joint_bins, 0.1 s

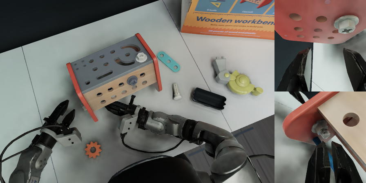R joints -26 -22 52 22 -16 -24 -17, 290 39 74, 66 75 -1, 57 -49 66, 7. L joints -12 56 -12 12 26 -38 -10, 316 151 100, 69 -66 -30, -43 -3 -90, 43. Camera 103 10 739, 28 -11 -95, -36 -93 0

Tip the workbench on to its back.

125 126 130 126 103 141 120 22 128 128 128 128 128 128 128 134
